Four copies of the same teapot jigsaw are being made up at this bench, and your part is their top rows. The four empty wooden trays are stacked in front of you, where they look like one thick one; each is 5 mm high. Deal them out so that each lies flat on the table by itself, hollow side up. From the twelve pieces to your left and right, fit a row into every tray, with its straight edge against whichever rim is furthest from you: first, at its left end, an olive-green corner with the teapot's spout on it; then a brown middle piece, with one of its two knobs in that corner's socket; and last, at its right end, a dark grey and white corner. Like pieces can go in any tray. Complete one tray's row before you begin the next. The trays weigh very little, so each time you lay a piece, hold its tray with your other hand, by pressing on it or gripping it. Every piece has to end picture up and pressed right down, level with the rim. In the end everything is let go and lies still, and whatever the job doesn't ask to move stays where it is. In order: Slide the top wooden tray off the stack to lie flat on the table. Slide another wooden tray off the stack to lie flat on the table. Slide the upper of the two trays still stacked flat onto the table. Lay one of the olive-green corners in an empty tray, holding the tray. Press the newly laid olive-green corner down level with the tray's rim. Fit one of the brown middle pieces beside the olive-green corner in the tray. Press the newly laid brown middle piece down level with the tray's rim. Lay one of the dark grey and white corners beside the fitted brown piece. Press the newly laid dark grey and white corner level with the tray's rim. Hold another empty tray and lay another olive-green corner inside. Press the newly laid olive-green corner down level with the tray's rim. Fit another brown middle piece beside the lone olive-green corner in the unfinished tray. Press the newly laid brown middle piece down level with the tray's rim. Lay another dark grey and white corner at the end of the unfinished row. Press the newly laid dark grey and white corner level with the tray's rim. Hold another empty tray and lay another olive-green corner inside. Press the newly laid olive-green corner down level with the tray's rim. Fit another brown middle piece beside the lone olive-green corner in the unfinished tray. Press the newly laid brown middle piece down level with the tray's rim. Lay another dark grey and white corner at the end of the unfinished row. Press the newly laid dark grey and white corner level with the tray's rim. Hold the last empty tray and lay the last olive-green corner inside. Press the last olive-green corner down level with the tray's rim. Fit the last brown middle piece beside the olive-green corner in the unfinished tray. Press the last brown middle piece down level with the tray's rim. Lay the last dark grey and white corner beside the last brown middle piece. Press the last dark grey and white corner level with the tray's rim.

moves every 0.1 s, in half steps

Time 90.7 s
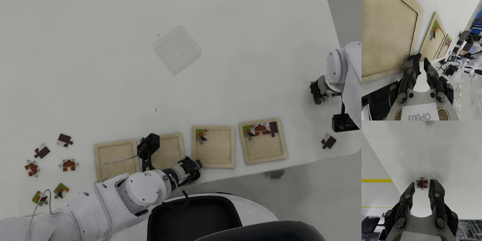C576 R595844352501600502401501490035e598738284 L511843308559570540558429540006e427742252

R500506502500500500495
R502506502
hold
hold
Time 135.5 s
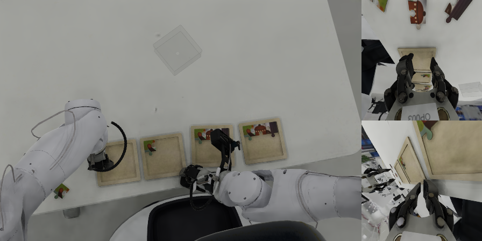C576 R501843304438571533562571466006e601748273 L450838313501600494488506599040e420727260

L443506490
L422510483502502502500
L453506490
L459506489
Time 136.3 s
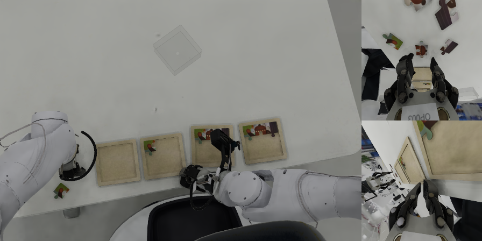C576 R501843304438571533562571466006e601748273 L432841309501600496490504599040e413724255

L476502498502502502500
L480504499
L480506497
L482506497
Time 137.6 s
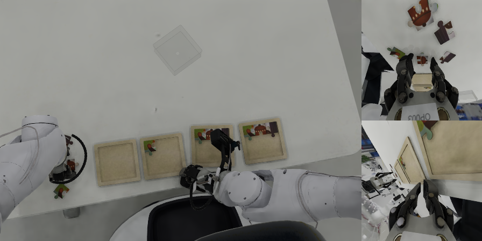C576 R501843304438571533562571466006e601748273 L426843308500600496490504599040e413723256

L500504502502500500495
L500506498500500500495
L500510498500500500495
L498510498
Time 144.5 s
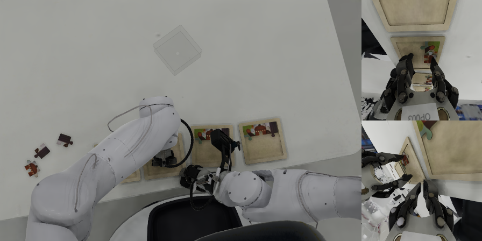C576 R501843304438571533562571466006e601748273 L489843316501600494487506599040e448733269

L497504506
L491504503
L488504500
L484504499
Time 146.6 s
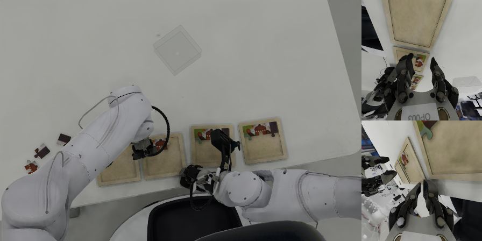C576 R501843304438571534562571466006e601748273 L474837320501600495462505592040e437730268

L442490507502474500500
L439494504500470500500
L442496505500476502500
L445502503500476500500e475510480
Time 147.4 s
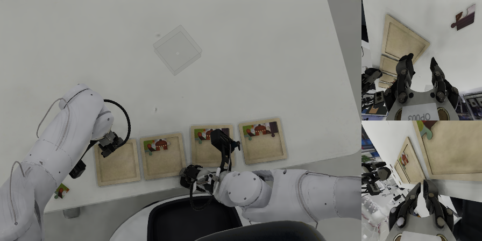C576 R501843304438571534562571466006e601748273 L453836322503600496432505573040e427731262

L441510502502474502500
L443510503502474502500
L439512504500472500500
L441512502500474500500
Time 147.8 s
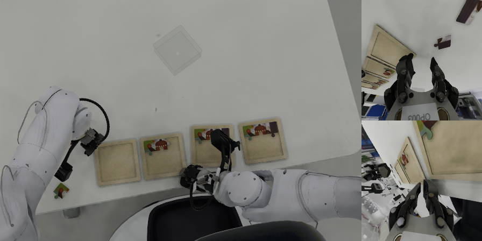C576 R501843304438571534562571466006e601748273 L439839324503600498418504557040e425731260

L451510502500476500500
L459510501500476500500
L463510502500480502500e506516491
L473508502500484500500e508518491
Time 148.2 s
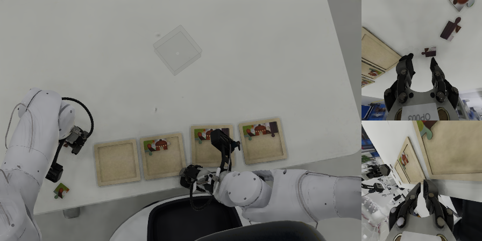C576 R501843304438571534562571466006e601748273 L431840325502600498410503544040e425733259

L490506498500488498500
L490506496500492500500
L488508498500492500500
L484508499500490500500
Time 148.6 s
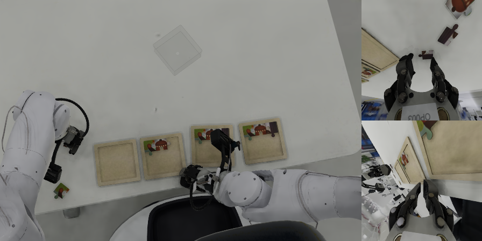C576 R501843304438571534562571466006e601748273 L428841324502600499407503538040e426734259

L488508500500490500500
L490508500500490500500
L494508499500494500500
L498510500
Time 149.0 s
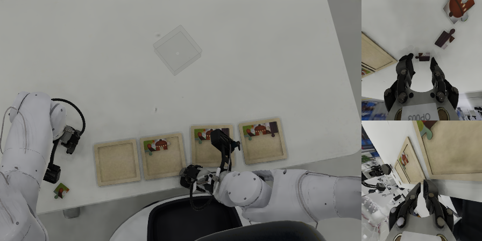C576 R501843304438571534562571466006e601748273 L426842325502600499406503533040e427735259

L502506498
L500504498
hold
hold
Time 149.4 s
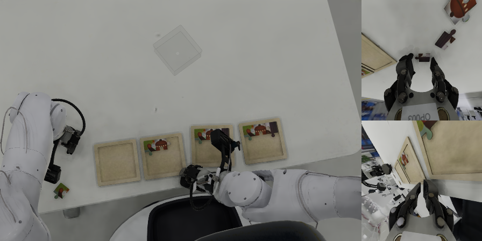C576 R501843304438571534562571466006e601748273 L426843325503600499405503533040e428735260

hold
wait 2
L500504500
L500506500
L500508500
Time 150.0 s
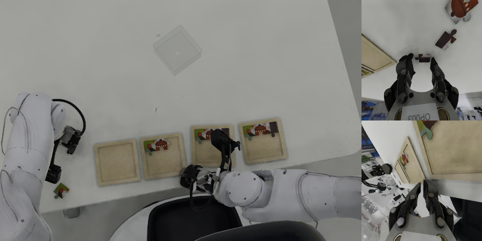C576 R501843304438571534562571466006e601748273 L426844325503600499406503533040e429735260

L500508500
L498506498
L498504498
hold
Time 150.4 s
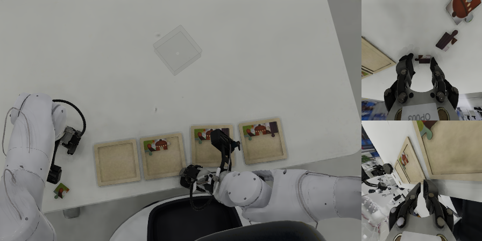C576 R501843304438571534562571466006e601748273 L426845325503600499405503533040e430736260

hold
hold
L500502500500500500495
L500502500500500500495
L500502500500500500495
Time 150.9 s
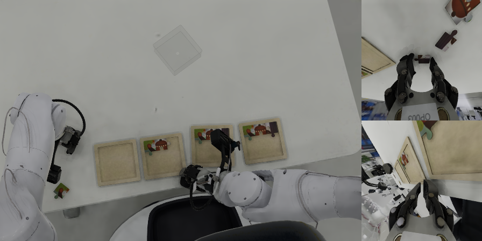C576 R501843304438571534562571466006e601748273 L426845325503600499405503532037e430736261

L502502498500500500495
L502502498500500500495
L500502498500500500495
L500502498500500500495
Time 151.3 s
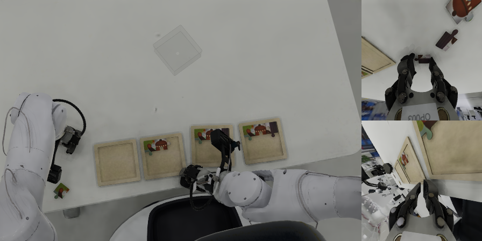C576 R501843304438571534562571466006e601748273 L426845325503600499406503533034e431736261

L500502498500500500495
L500494498500500500508
L500486498
L518478499500516500500
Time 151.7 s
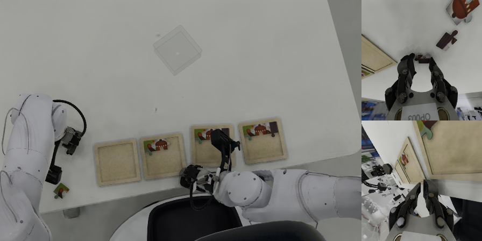C576 R501843304438571534562571466006e601748273 L427843324502600499406503535034e428735259

L538474500500532500500
L560476502500534500500
L567478501500530500500
L565480501500528500500
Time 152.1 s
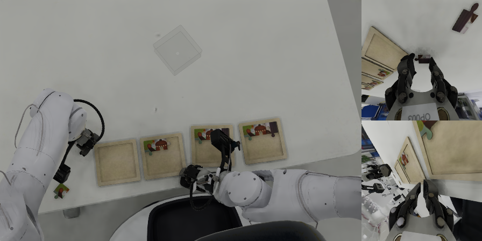C576 R501843304438571534562571466006e601748273 L439840323502600498416503555034e426734259

L565486501502526500500
L569490501502528500500e514510500
L569494499500528498500e520514501
L575496498501524496500
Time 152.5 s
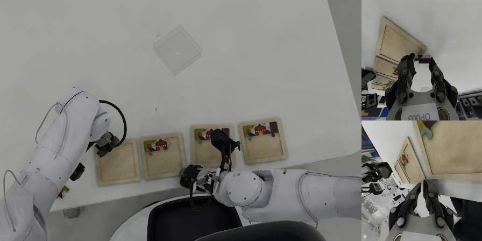C576 R501843304438571534562571466006e601748273 L451838323501600498427503569034e427735259

L573496498500526500500
L571498498500528500500
L569496499500526500500
L571494502500528500500
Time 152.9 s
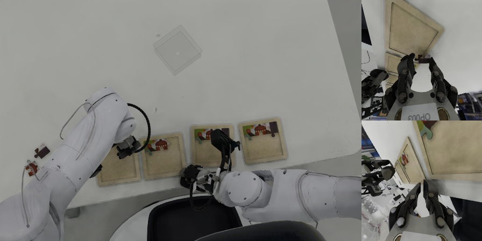C576 R501843304438571534562571466006e601748273 L466839321501600497443503582034e434737261

L569494501502526500500
L567496501502526500500
L571498500500528500500
L568496503500526498500
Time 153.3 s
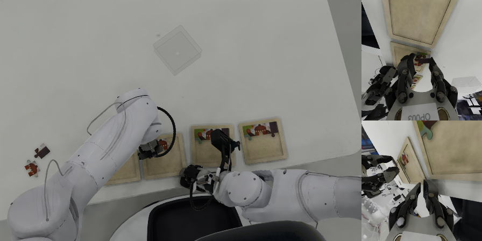C576 R501843304438571534562571466006e601748273 L481839320501600497461503592034e441737264

L558500504502526500500e541508507
L548504502502524502500e540508505
L549506496498518498500
L534504502500514500500
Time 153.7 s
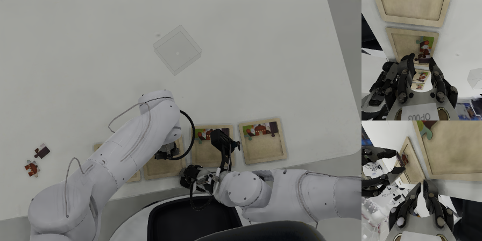C576 R501843304438571534562571466006e601748273 L491840320501600497476503597034e449738265

L522504504502512500500
L520502503502512500500
L513502504500510502500
L513502504500510500500
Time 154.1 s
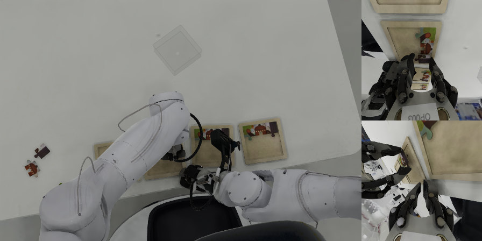C576 R501843304438571534562571466006e601748273 L495841319500600497484503599034e453738266

L511502506502508500500
L503504505
L499506504
L497506504
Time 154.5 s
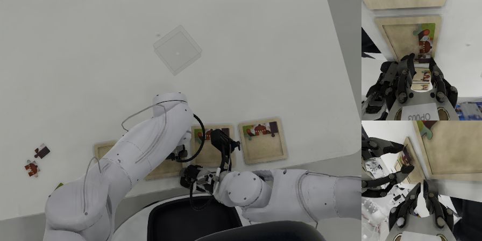C576 R501843304438571534562571466006e601748273 L496842320500600498486502599034e455738266

L498506502
L498504502
hold
hold
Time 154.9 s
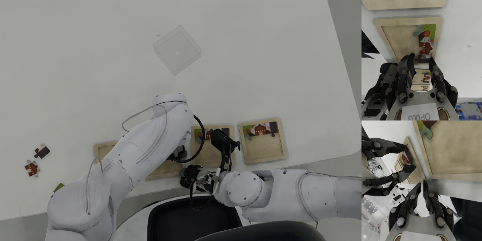C576 R501843304438571534562571466006e601748273 L496843320500600497486503599034e456738266

hold
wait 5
R500502500 L500498502500500500514
R500504500 L500498502500500500507
L502500500
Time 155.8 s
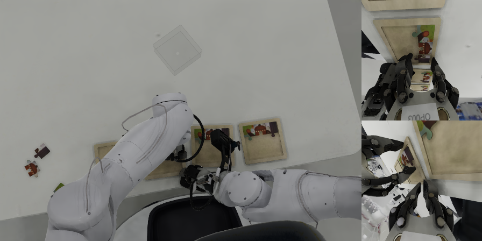C576 R501843304438571533562571466006e601748273 L496843320500600498487502599043e456738266

hold
L500494500
L500488502
L500486486496500499500
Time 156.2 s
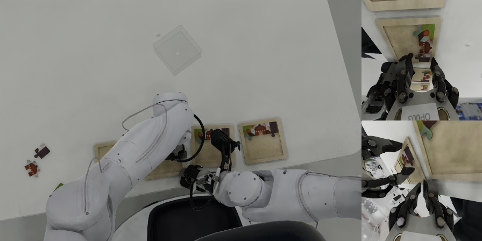C576 R501843304438571533562571466006e601748273 L496842319500600497487503599042e455738266

L500490465492500499500
L500500474
L502508488
L500510498
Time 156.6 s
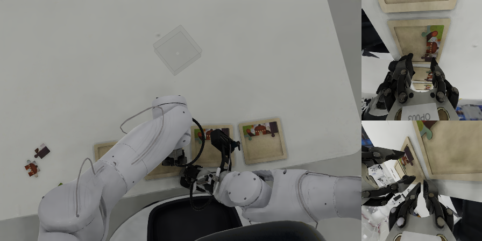C576 R501843304438571533562571466006e601748273 L495841316500600494487506599042e453739266

L500512500
L500510498
L500508498
L499506504
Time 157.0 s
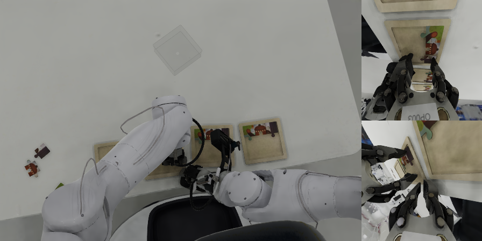C576 R501843304438571533562571466006e601748273 L496843316501600494487506599041e454739266

L499506508
L493504505
L490504500
L488504498
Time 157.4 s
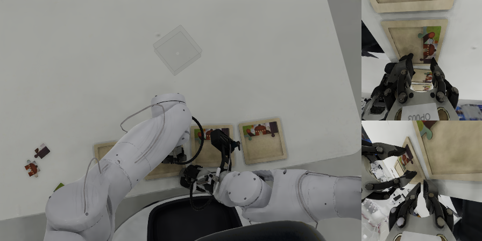C576 R501843304438571533562571466005e601748273 L495843317501600494487506599041e455738266

L486504498
L494502497
L502502498e507492507
L510502500e513492508
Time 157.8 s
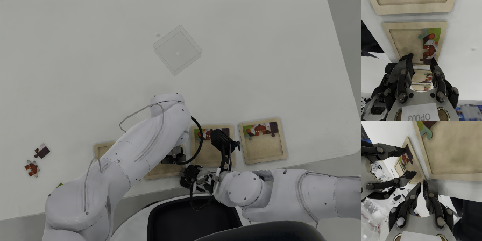C576 R501843304438571533562571466005e601748273 L495843317500600494486506599041e455738266

L514502502
L513498506
L513496508
R502502500 L508488512
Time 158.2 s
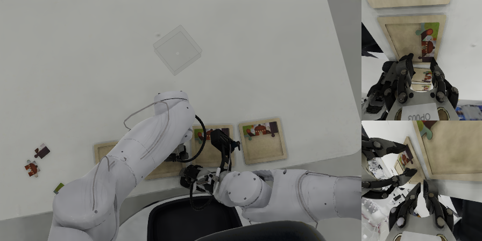C576 R501843304438571533562571466005e601748273 L497843319500600494487506599040e458737267

R502500500 L500484512
L498484514
R497498504 L501492506
R495494505 L502498502
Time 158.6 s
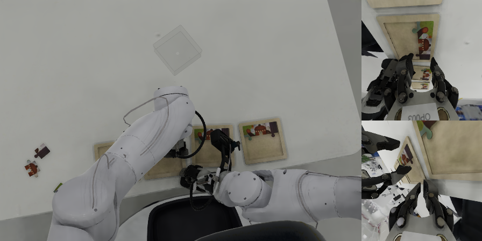C576 R501843304438571533562570466005e601748273 L496841321500600494487506599040e458736268

R495490507
R492484509
R492482511
R492484513
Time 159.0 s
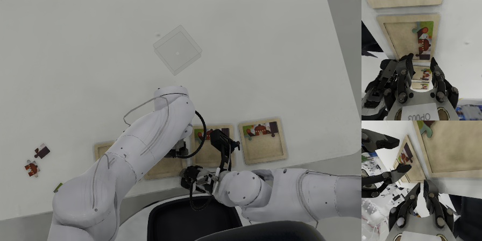C576 R501843303439572532564569466007e602748274 L496841321500600494487506599040e458736268

R490486512
R490486512
R490486512
R492490509
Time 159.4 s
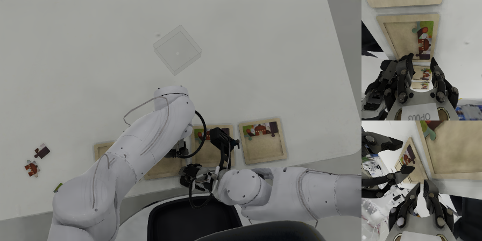C576 R501842305438571533563570466007e602747274 L496840321500600494487506599040e458736268

R495494503
R496496501
R498498502
hold
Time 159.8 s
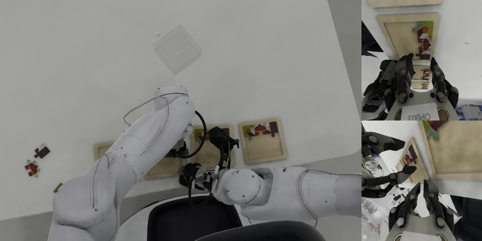C576 R500841305438571533562570466007e601747274 L497840321500600494487506599040e457736268

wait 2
R478490498 L477490492500506500500
R456482495 L456482483500514500500
R439480490 L434480481502518500500
R434486485 L429484476502520500500
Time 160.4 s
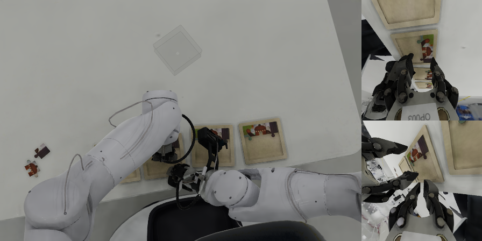C576 R491838304438571534563570466007e596749275 L488837317501600494497506600040e445735267

R433490487 L425486473502520500500
R455494490 L450490484502512502500
R461502489 L450494482500514502500
R459512491 L441496476500520500500
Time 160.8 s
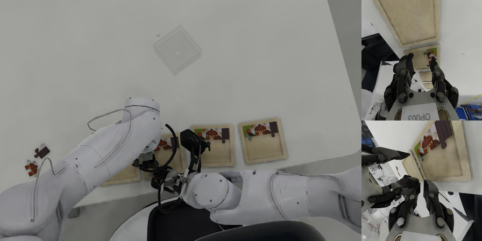C576 R481837303438571534562571467007e588751274 L478836312500600494509506599040e433732265

R447512487 L421498473502520502500
R465508490e470516485 L448498481502512502500e460468497
R477508492e478514484 L452502482500512500500e465466500
R479512492 L439502480502520500500
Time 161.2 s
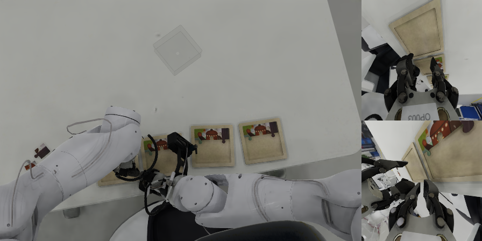C576 R474839301438571534562571466007e582753272 L467836308500600496521504598040e424727263

R473512491 L421504473502520502500
R483508493 L449502477500512502500
R495506495 L451504480500512502500e476472498
R500508498 L443506476500518500500e472464495
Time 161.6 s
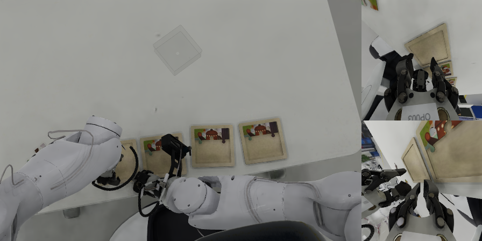C576 R471840301438571534562571466007e578754271 L456837304500600496532504595040e417723260

R501510496 L421508475501520504500
R501508496 L448506483502512502500
R501506496 L453506478500512500500
R501504496 L443506476502518500500e477470492
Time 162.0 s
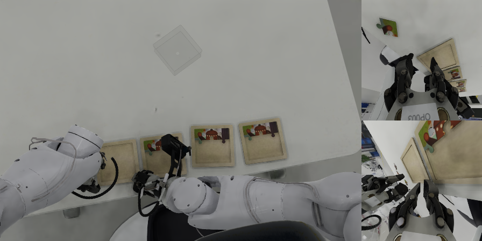C576 R471841301438571534562571466007e578754271 L445838300499600497543503590040e412718257

R501502496 L424508471502518502500e475468490
R503502496 L446504481500514502500
R503502496 L454506482500510502500
R503502496 L456506483502512500500
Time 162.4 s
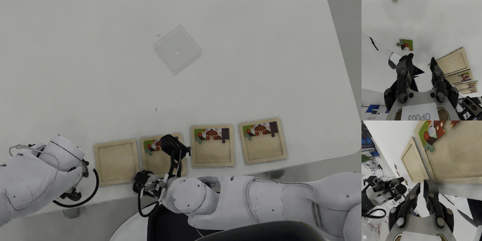C576 R471841301438571533562571466007e578754271 L434840296499600498552503585040e408714256

L451506480500512502500
L462506484500510500500
L475504492
L477504492500504502500
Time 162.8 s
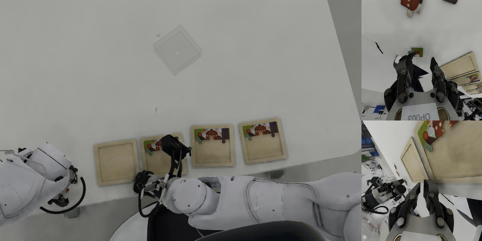C576 R471841301438571533562571466007e578754271 L428841293499600498557503582040e406713254

L481504495500506502500
L479504494
L481504495500504500500
L481504493
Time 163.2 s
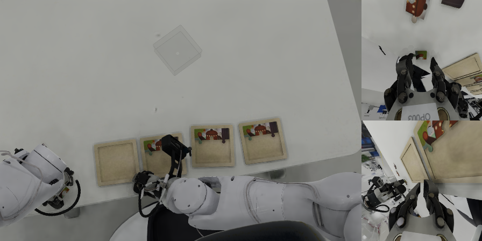C576 R471841301438571533562570466007e578754271 L425842292499600497560503580040e406713254

L483504495502504500500
L488506496
L492508497
L496506497
